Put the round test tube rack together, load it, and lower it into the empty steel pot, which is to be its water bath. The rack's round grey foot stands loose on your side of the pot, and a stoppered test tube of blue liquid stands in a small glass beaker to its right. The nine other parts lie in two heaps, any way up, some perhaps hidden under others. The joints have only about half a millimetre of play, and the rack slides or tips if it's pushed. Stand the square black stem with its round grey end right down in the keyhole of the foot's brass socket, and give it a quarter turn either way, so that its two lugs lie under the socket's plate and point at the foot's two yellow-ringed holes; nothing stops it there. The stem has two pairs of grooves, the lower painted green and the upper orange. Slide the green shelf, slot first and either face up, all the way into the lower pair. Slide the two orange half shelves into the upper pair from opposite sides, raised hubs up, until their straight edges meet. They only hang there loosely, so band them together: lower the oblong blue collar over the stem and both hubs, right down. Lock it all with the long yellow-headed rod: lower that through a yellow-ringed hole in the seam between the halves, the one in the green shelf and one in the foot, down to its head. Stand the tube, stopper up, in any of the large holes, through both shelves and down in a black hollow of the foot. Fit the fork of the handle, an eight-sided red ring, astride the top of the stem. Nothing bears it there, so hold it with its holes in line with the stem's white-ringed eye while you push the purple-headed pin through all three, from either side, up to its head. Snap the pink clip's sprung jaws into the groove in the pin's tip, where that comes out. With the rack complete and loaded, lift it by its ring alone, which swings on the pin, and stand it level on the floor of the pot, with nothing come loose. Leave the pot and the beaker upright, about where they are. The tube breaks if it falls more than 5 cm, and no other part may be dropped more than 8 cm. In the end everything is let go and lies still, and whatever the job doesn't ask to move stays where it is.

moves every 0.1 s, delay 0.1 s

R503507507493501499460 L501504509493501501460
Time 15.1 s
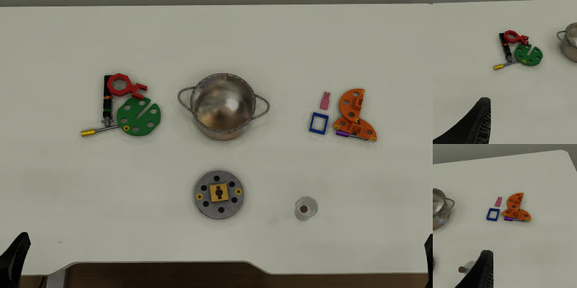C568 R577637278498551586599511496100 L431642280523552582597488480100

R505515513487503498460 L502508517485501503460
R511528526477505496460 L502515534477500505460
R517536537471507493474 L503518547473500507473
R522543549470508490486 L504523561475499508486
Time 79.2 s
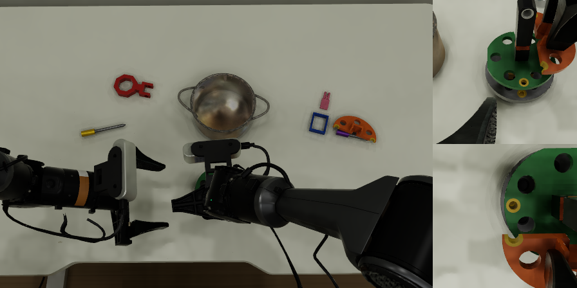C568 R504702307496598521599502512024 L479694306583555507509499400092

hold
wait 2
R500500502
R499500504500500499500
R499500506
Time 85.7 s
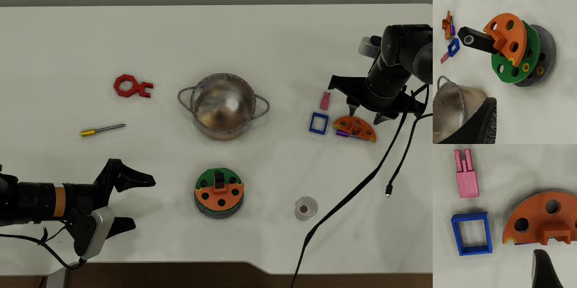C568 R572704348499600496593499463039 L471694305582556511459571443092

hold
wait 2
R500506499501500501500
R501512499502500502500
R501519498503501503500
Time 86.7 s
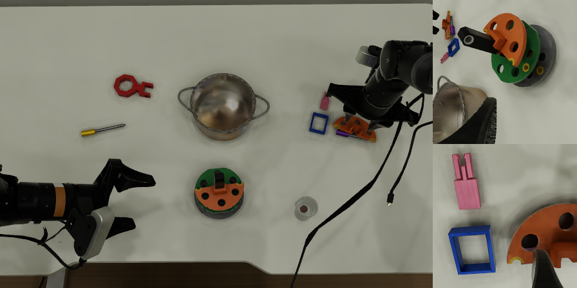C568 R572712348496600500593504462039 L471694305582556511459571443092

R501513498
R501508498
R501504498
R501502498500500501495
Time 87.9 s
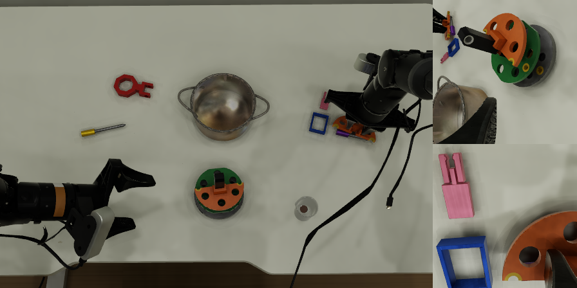C568 R572716347495600501592505462024 L471694305582556511459571443092

R500499500500500500495
R500497500500500500506
R500494500
R500488500
R500483500
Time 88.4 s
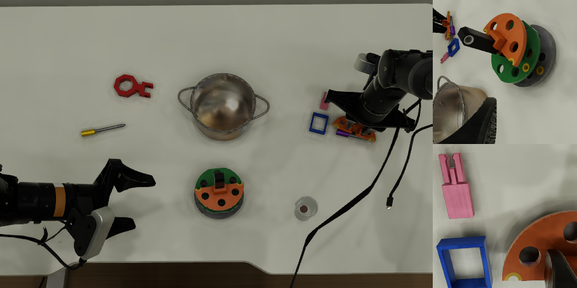C568 R572716347495600501592505462024 L471694305582556511459571443092

R500478500
R501476500
R501477500
R501479500
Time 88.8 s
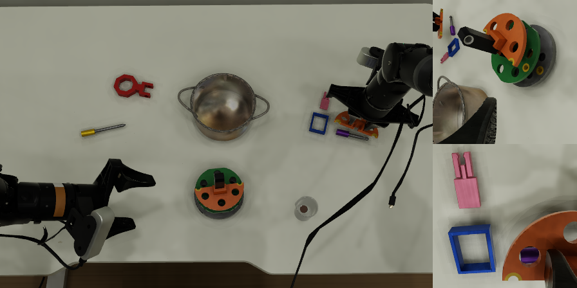C568 R572710347494600501592506462024 L471694305582556511459571443092

R501484502
R501489503
R501492503
R501494503
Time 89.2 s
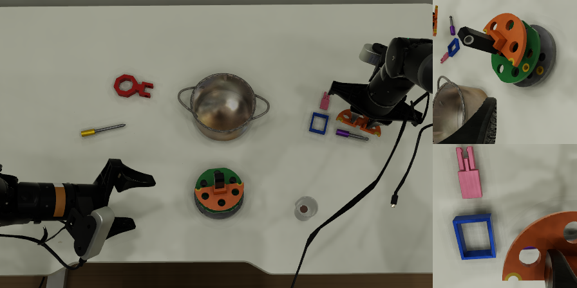C568 R572707347494600500592506462024 L471694305582556511459571443092

R501494504
R501494503
R501495503
R501496502
R500498501
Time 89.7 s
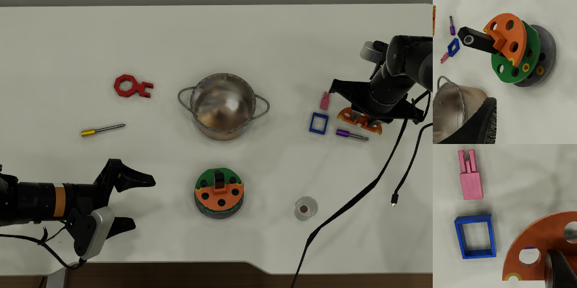C568 R572706347494600501592505462024 L471694305582556511459571443092

hold
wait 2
R492498496500499500500
R485496492499497499500
R470493483499493499500
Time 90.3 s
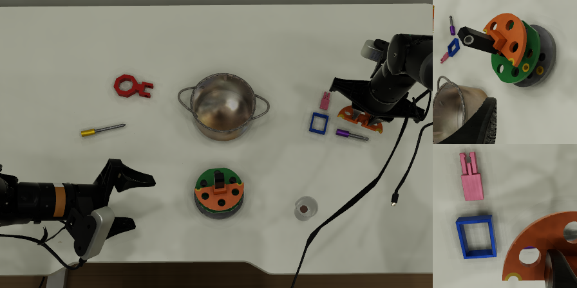C568 R572705348495600502592506462024 L471694305582556511459571443092

R457492473498490498500
R444491465497486498500
R437490463497485497500
R432492464498484497500
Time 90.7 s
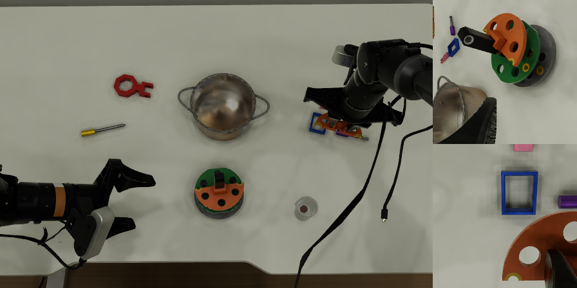C568 R557701342496600501596504473024 L471694305582556511459571443092

R430494465499483497500
R429499469501484498500
R428502474502484498500
R429505481503486499500
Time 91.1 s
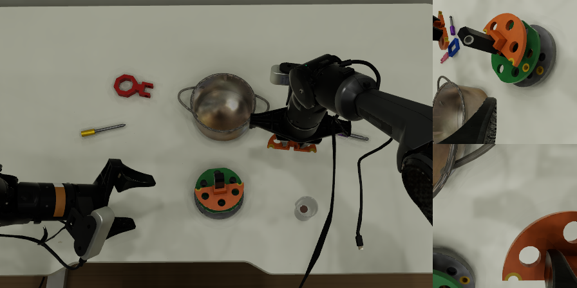C568 R534698332499600501600501492024 L471694305582556511459571443092

R432510484503487499500
R443513485502489499500
R451513486501491499500
R465512487500494499500
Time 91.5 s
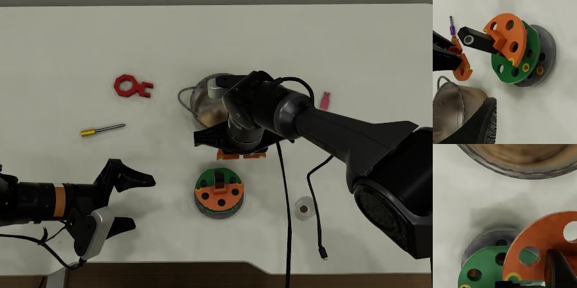C568 R511699329498600505600502506024 L471694305582556511459571443092

R474511487500496499500
R485509486500497499500
R491509484
R496508484
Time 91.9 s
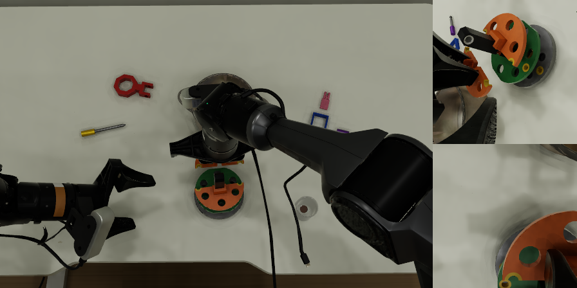C568 R503700326498600507599501511024 L471694305582556511459571443092

R501508483
R501506488
R499503493
R498502497
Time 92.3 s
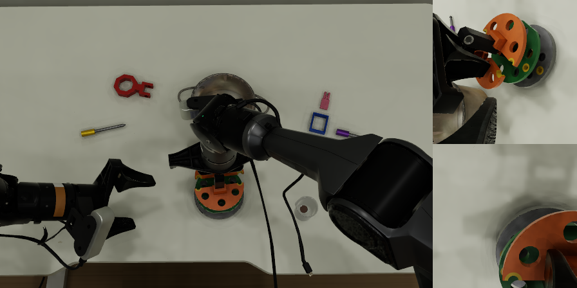C568 R503702322500600505599500511024 L471694305582556511459571443092

R499502497
R499503497
R499503497
R499502498
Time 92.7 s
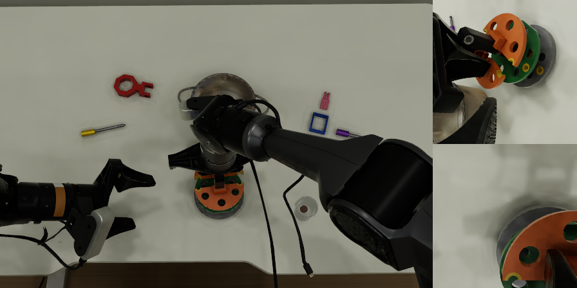C568 R503702322499600505599500511024 L471694305582556511459571443092

R499501499
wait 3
R500501498
R500500496
R500500494
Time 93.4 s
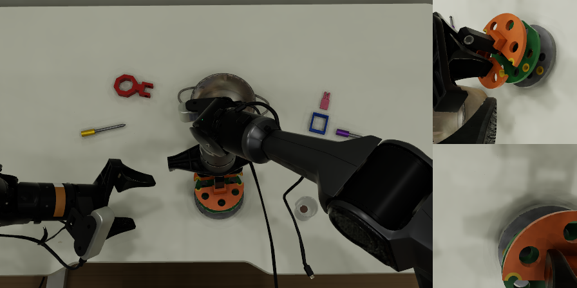C568 R503702321499600506599500512024 L471694305582556511459571443092

R500500494
R500501497
R500502498
R501502499
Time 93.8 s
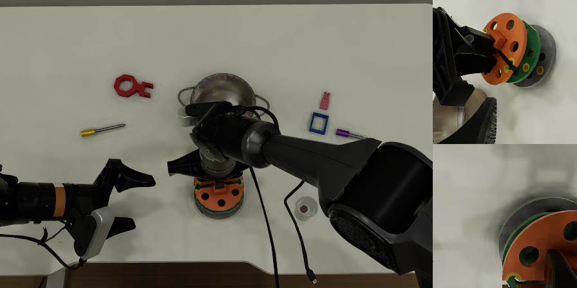C568 R503703320499600506599500512024 L471694305582556511459571443092

R501503499
R500502499503500500500
R500501498505500501500
R500500498508500501500
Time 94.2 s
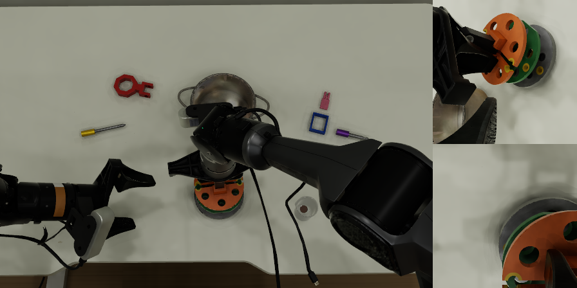C568 R503703319499600508599500512024 L471694305582556511459571443092

R500500497510500502500
R501500496511501502500
R501499495511501502500
R501500495509501501500
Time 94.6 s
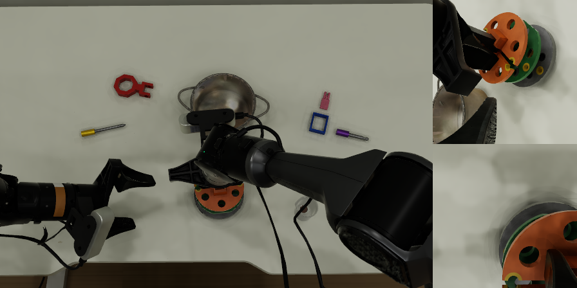C568 R503702319497598519599500512024 L471694305582556511459571443092

R501500496506500500500
R501500498503500500500
hold
hold
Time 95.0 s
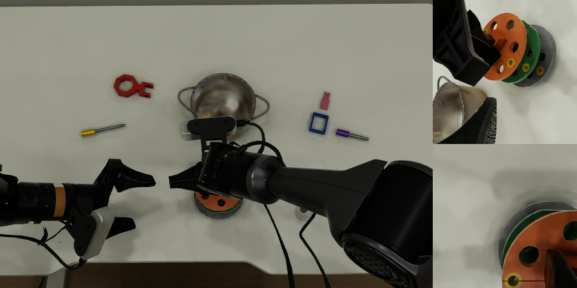C568 R503702318497597526599500512024 L471694305582556511459571443092

hold
hold
R501500500500501500514
R500500500500500500510
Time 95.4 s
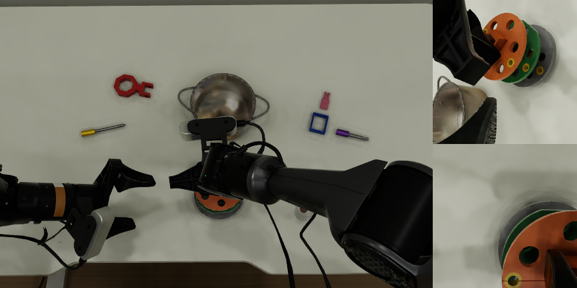C568 R503702318497596526599500512026 L471694305582556511459571443092

R500500500500500500505
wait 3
R500496499
R500493498
R501486496
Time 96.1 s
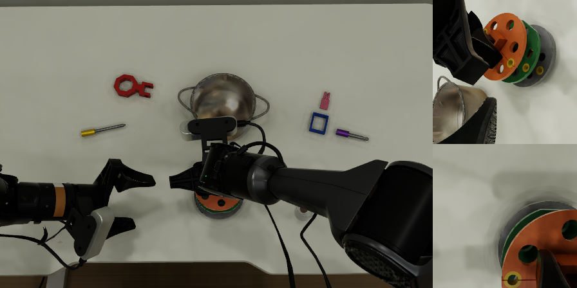C568 R503701318497596526599500512034 L471694305582556511459571443092

R502482494
R503481493
R504482492
R506486502499502499513
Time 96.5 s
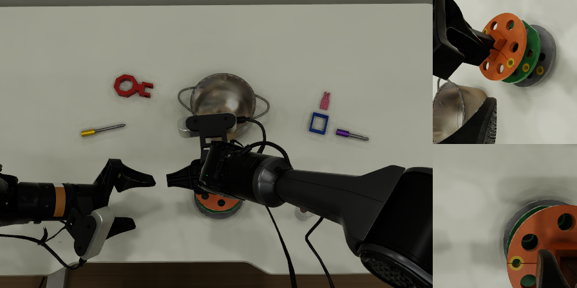C568 R502696317495596528599502512034 L471694305582556511459571443092

R507488511499503500513
R515491527498506501508
R522491540498509501500
R536496549496512500500
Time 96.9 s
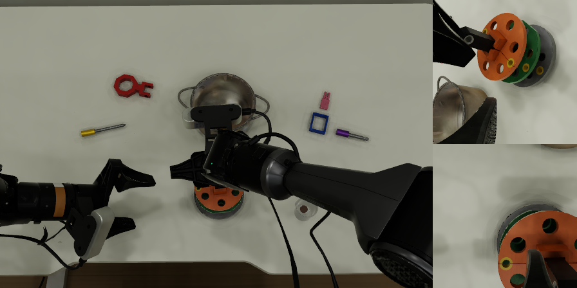C568 R505692320496596527600502509047 L471694305582556511459571443092

R545502552494514498500
R555512549491514497500
R561520545488514497500
R565524538487514498500
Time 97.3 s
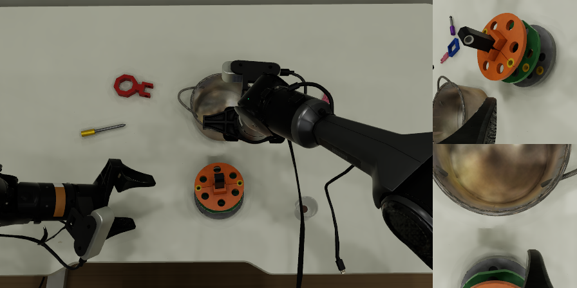C568 R520692337499597523600502494047 L471694305582556511459571443092

R565524533486513499500
R560523526487512500500
R556521522488510501500
R545519515491508502500
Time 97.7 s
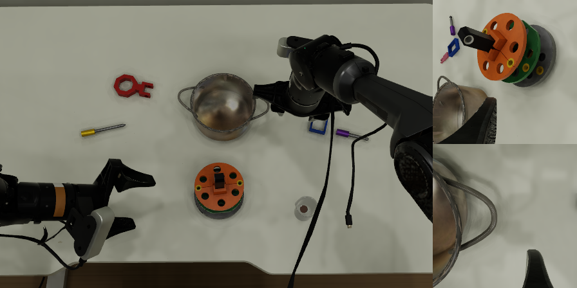C568 R541698347502599510598500479047 L471694305582556511459571443092

R536517511492506502500
R523518506494504502500
R515519503495503501500
R507519501497502501500
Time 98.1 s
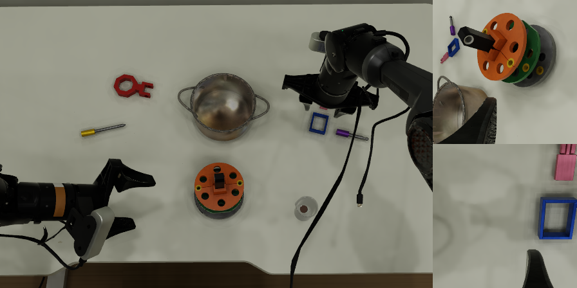C568 R553703351501600503596500472047 L471694305582556511459571443092

R503518501
R501513501
R501509502
R502507501
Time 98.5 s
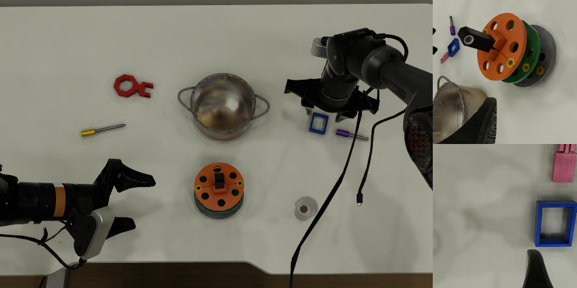C568 R554707350501600501596499472047 L471694305582556511459571443092

R502506501
R501506501
R501506500
R501504500
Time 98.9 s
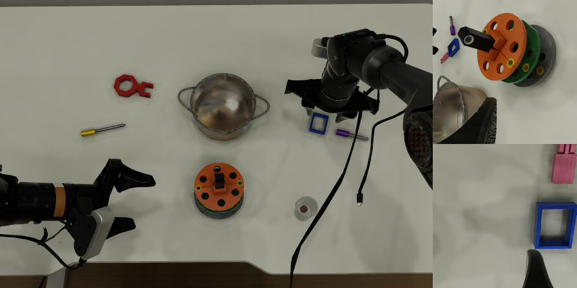C568 R554707350501600501596499471047 L471694305582556511459571443092

R500502501
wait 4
R500505501
R500511502
R500518502
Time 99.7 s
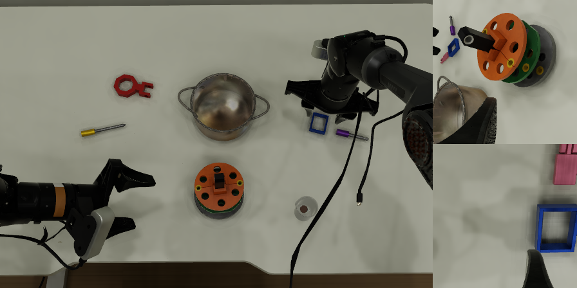C568 R554709350500600500596500471047 L471694305582556511459571443092

R500521502
R500521501
R500519501
R500515501
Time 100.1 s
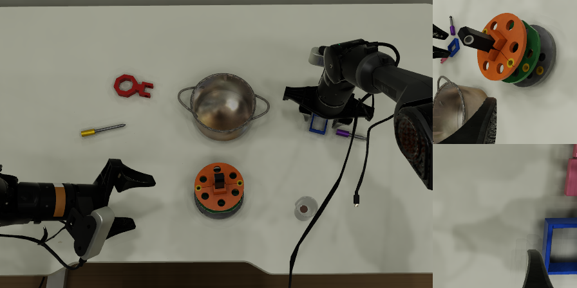C568 R554716351501600500596500471047 L471694305582556511459571443092

R500512501
R500507501
R500503501
R501500500500500500495
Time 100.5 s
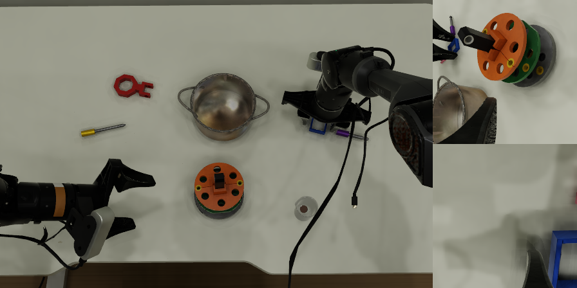C568 R554720351501600500596500471047 L471694305582556511459571443092

R501499500500500500495
R500500500500500500492
R500500500500500500492
R500500500500500500492
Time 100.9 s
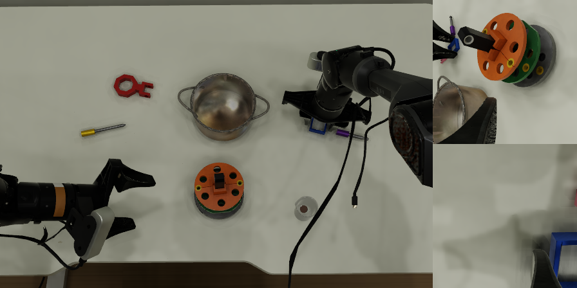C568 R554720351500600500596500471039 L471694305582556511459571443092

R500500500500500500492
R500500500500500500492
R500500500500500500492
R500500500500500500495
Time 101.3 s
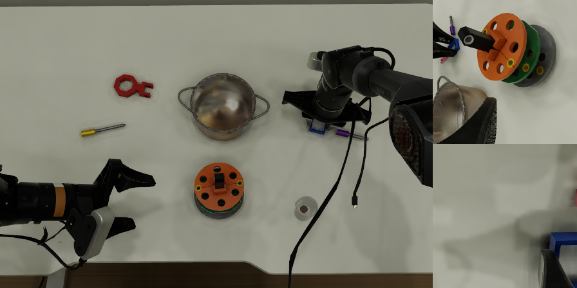C568 R554720351500600500596500471031 L471694305582556511459571443092

R500500500500500500495
R500496499500500500506
R500491499
R500483499
R500474499
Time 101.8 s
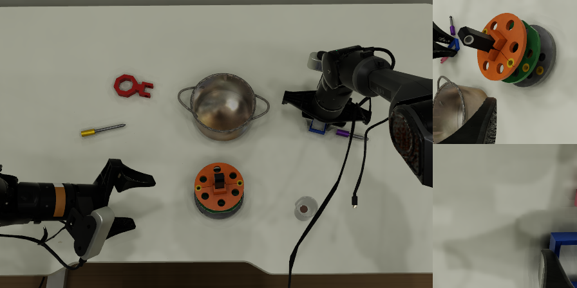C568 R554719351500600501596500471031 L471694305582556511459571443092

R500470498
R500471497
R500480498
R500488498
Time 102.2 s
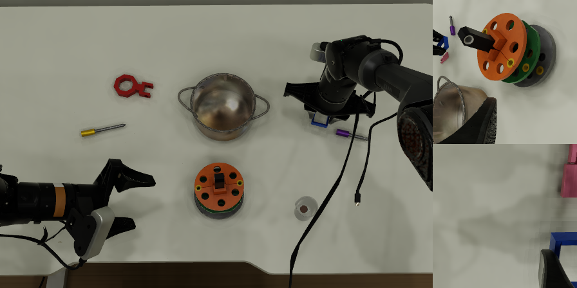C568 R554712352500600501596500471031 L471694305582556511459571443092

R500493498
R500494499
R500494499
R499495499
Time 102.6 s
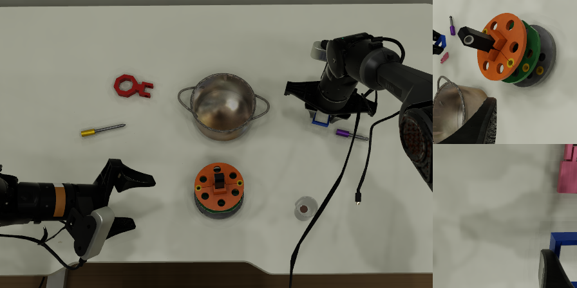C568 R554711351500600501596500471031 L471694305582556511459571443092

R499496499
R500498500
R499500500
hold
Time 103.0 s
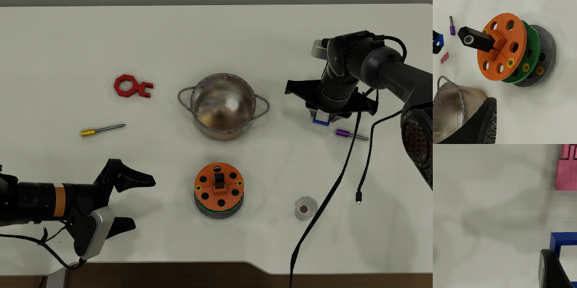C568 R554710351500600501596500471031 L471694305582556511459571443092

hold
R495496495500499500500
R491493489499498500500
R483486478498496500500
R476481467497494499500
R468475458497492499500
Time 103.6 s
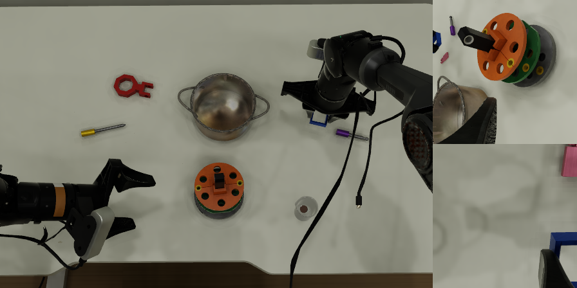C568 R551706348500600501597500474031 L471694305582556511459571443092

R463471453497491499500
R458470451498490499500
R456470451498489499500
R452473453499489499500
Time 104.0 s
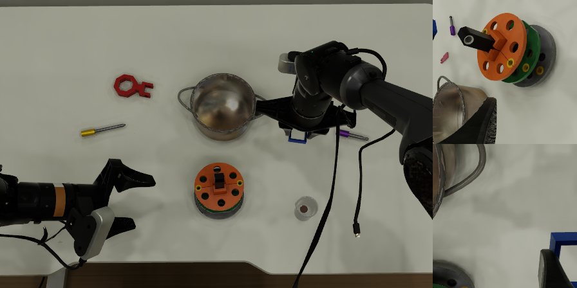C568 R537695335500600499599500485031 L471694305582556511459571443092

R450476456499488499500
R450481461500489499500
R450484467501489499500
R455487475501491499500
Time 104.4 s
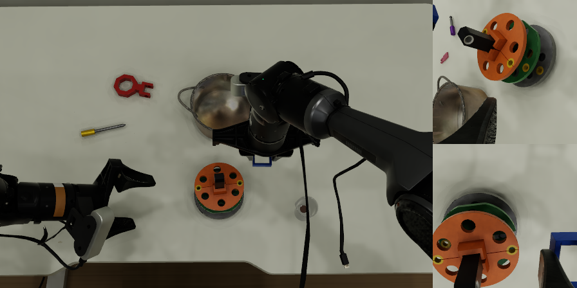C568 R519687322500600499600500499031 L471694305582556511459571443092

R461491480501492499500
R472499486501495499500
R481507490500496498500
R490513494500498498500
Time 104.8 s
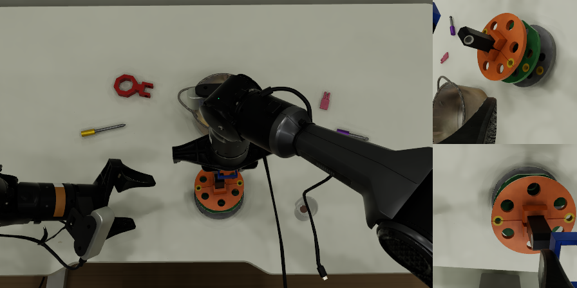C568 R506683316498600501600502507031 L471694305582556511459571443092

R494516497
R498517499
R500518500
R500515501
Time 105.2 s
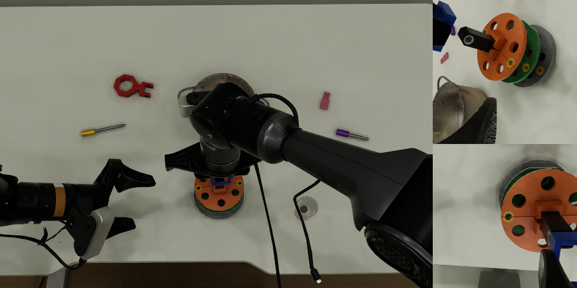C568 R504685314500600500600501509031 L471694305582556511459571443092

R501512501
R502510500
R502509500
R502509500
